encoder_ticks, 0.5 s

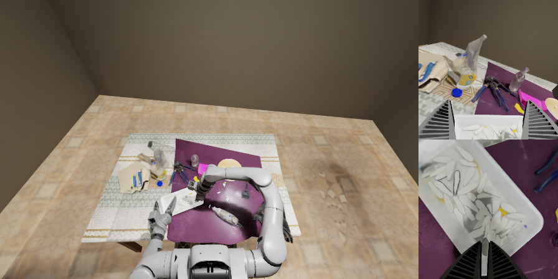R joints 24 -18 -109 -97 104 -60 -11, 422 68 41, 5 20 -98, 95 -31 -1, 11. L joints 141 -18 -9 -167 -17 30 -11, 357 260 183, 93 0 -36, 13 -94 32, 119. Camera -61 26 1289, 64 -3 -77, -1 -100 3
2326,1847,807,947,3236,1369,1921,11,3649,1847,1949,153,1860,2389,1925,119

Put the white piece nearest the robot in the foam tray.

2332,1878,791,971,3208,1384,1957,8,3649,1847,1949,153,1860,2389,1925,119
